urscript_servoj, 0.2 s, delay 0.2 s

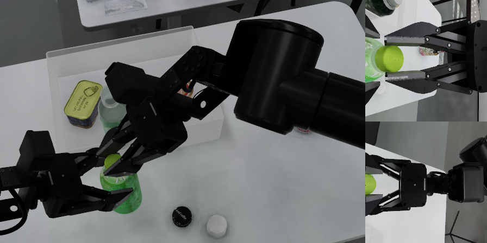R joints -68 -28 76 -85 -38 27 55, 479 65 249, -14 76 -64, 99 17 -1, 29. L joints -45 50 -67 -91 45 6 -41, 479 63 189, 13 -90 -42, -99 -14 0, 60. Camera 157 35 867, 50 -12 -85, -24 -97 0
servoj([-1.1791, -0.4928, 1.3239, -1.4805, -0.6650, 0.4684, 0.9526]) # right
rq_move(185) # right
servoj([-0.7878, 0.8703, -1.1635, -1.5818, 0.7784, 0.1040, -0.7156]) # left
rq_move(111) # left

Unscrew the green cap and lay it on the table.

servoj([-1.2227, -0.3677, 1.3731, -1.1967, -0.5757, 0.1931, 1.2260]) # right
rq_move(219) # right
servoj([-0.8759, 0.7291, -1.1926, -1.3012, 0.7089, -0.0401, -1.0472]) # left
rq_move(145) # left
